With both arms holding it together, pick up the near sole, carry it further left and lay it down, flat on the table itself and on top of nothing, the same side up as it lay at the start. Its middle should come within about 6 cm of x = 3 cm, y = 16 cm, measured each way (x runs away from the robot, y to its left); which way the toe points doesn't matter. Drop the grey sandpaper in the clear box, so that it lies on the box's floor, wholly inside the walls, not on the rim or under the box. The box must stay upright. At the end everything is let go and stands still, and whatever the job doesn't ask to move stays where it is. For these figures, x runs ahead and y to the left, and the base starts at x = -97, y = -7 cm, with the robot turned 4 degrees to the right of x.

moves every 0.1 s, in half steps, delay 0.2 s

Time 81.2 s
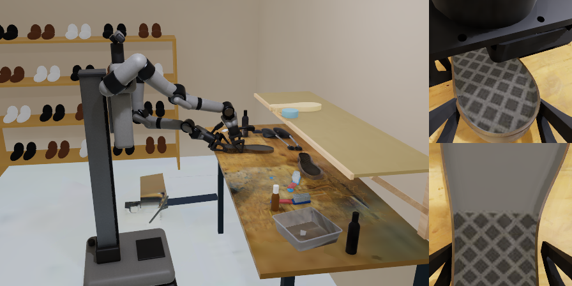C520 R535701771530595503513499401084e454617744 L520698770587543477474501403071e396661803

Re497494505
Re497492505
Re496494507
Re496494507
Re496494507
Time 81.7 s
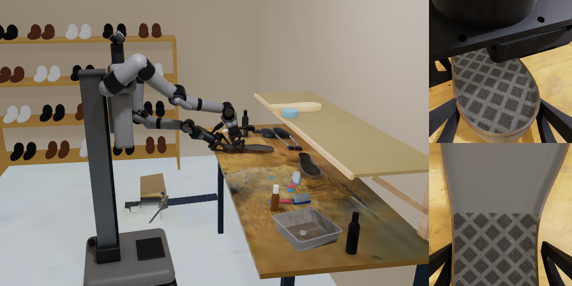C520 R535701771530595503513499401084e454618743 L520698771587543477474501403071e396661802

R500500502502500500514 L498502500500498500519
R500500502502500500507 L498502500500498500519
R500500500500500500506 L500500502500498500517
L501498504
L501498502
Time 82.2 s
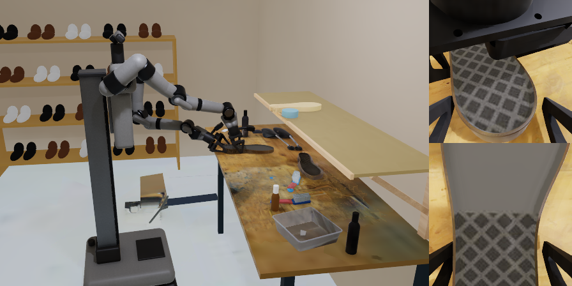C520 R535701772530595504512500401087e455618743 L519699770587543477474501403088e395661802

hold
hold
R498486500 L495486503
R498472501 L491474502
R496444501 L482446500
